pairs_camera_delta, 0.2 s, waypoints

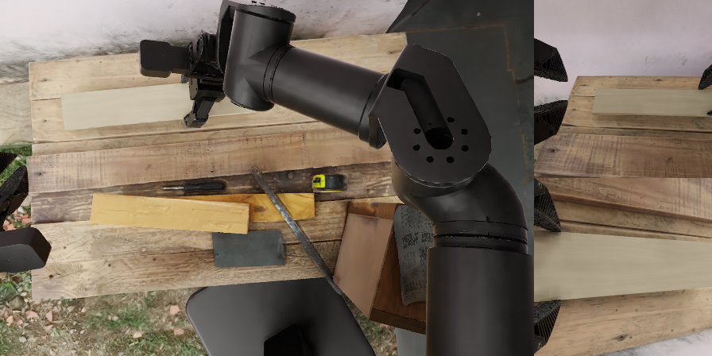R -178 -167 746, -49 12 86, -8 -99 9, 77. L -411 -23 557, -7 -64 76, 7 76 65, 24. Camera 758, 0 -8 -100

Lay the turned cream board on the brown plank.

R: position x=+0 y=-2 z=-4 rotation rx=+0.1 ry=-0.2 rz=+0.3 grip=-41 | L: position x=+0 y=+0 z=+0 rotation rx=-0.1 ry=+0.0 rz=+0.0 grip=+1
